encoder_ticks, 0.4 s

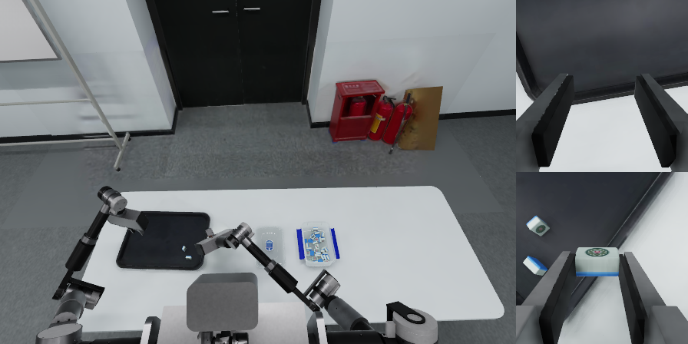R joints 133 -108 -132 -69 18 72 20, 479 179 110, 40 48 -78, 54 -81 -22, 22. L joints -120 -61 115 -110 -43 121 -22, 491 464 194, 1 0 -100, -26 -97 0, 32. Camera -62 -64 1258, 63 0 -78, -2 -100 -2
3557,820,549,1266,2256,2869,2272,22,684,1351,3358,792,1555,3421,1795,32

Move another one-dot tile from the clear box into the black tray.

3601,762,480,1460,2273,2694,2300,16,684,1354,3352,794,1550,3420,1800,32
